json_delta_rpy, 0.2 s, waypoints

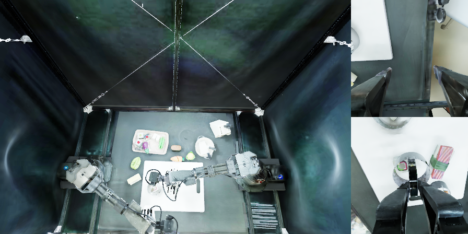R -75 -2 122, 1 -1 -100, 99 -17 1, 11. L -256 122 144, 1 2 -100, -100 1 -1, 61. Camera -211 12 1240, 43 -2 -90, 1 -100 2

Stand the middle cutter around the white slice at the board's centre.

{"right": {"position": {"x": -20.1, "y": -7.4, "z": -16.5}, "rotation": {"roll": 0.1, "pitch": 0.4, "yaw": 0.0}, "grip": 0.00}, "left": {"position": {"x": -0.2, "y": 0.2, "z": 0.0}, "rotation": {"roll": 0.1, "pitch": 0.5, "yaw": 0.2}}}
